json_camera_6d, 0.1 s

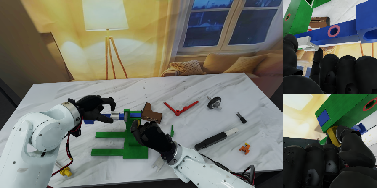R -19 117 573, -82 -18 55, 28 72 64, 13, tips 20 -134 198, 28 -140 193, -1 -111 118, 8 -116 107, 22 -114 97. L -120 82 587, 70 52 49, -1 -68 74, 41, tips -21 130 201, -8 170 194, -10 125 107, -2 127 93, 8 125 80. Camera 704, -2 -72 -70
{"right": {"position": [-0.019, 0.117, 0.573], "rotation": [0.507, -0.676, 0.535, 0.278, 0.716, 0.640], "gripper": 0.013, "thumb": [0.020, -0.134, 0.198], "index": [0.028, -0.140, 0.193], "middle": [-0.001, -0.111, 0.118], "ring": [0.008, -0.116, 0.107], "little": [0.022, -0.114, 0.097]}, "left": {"position": [-0.120, 0.082, 0.587], "rotation": [-0.712, 0.520, 0.472, -0.008, -0.678, 0.735], "gripper": 0.041, "thumb": [-0.021, 0.130, 0.201], "index": [-0.008, 0.170, 0.194], "middle": [-0.010, 0.125, 0.107], "ring": [-0.002, 0.127, 0.093], "little": [0.008, 0.125, 0.080]}}

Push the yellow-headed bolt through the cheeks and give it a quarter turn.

{"right": {"position": [-0.018, 0.117, 0.573], "rotation": [0.493, -0.723, 0.483, 0.416, 0.684, 0.600], "gripper": 0.000, "thumb": [0.020, -0.134, 0.198], "index": [0.028, -0.140, 0.194], "middle": [-0.001, -0.111, 0.118], "ring": [0.008, -0.116, 0.107], "little": [0.022, -0.114, 0.097]}, "left": {"position": [-0.145, 0.071, 0.568], "rotation": [-0.689, 0.505, 0.520, 0.001, -0.717, 0.697], "gripper": 0.043, "thumb": [-0.021, 0.130, 0.201], "index": [-0.008, 0.170, 0.194], "middle": [-0.010, 0.125, 0.107], "ring": [-0.002, 0.127, 0.093], "little": [0.008, 0.125, 0.080]}}
